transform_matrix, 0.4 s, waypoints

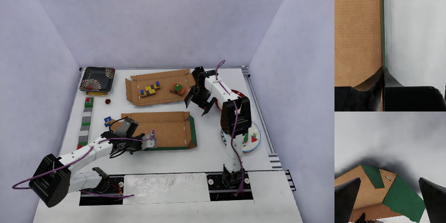R 373 -173 79, 5 2 -100, -56 -83 -4, 92. L 167 108 46, 8 -63 -77, -100 -1 -9, 2. Camera -158 4 953, 51 -2 -86, -3 -100 1
right matrix: 0.826 -0.562 0.045 0.373 -0.563 -0.826 0.018 -0.173 0.027 -0.041 -0.999 0.079; gripper: 0.092
left matrix: -0.053 -0.996 0.075 0.167 -0.775 -0.007 -0.632 0.108 0.630 -0.092 -0.771 0.046; gripper: 0.002

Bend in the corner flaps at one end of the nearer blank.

right matrix: 0.882 -0.469 -0.049 0.399 -0.471 -0.882 -0.033 -0.148 -0.028 0.053 -0.998 0.043
left matrix: -0.055 -0.996 0.074 0.165 -0.780 -0.004 -0.625 0.109 0.623 -0.092 -0.777 0.044; gripper: 0.000
